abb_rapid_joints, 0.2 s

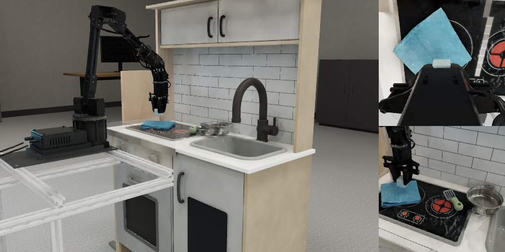R joints 15 11 21 1 56 10, 299 84 67, 1 1 -100, 7 -100 -1, 24. Camera -442 -958 249, 64 75 -19, 76 -65 0
MoveAbsJ [15.4,11.3,21.4,1.4,56.1,10.4], vmax, fine, tool0;
g_MoveTo 24.1;

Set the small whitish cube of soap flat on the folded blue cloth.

MoveAbsJ [18.3,14.1,20.1,1.5,55.5,8.8], vmax, fine, tool0;
g_MoveTo 0.0;
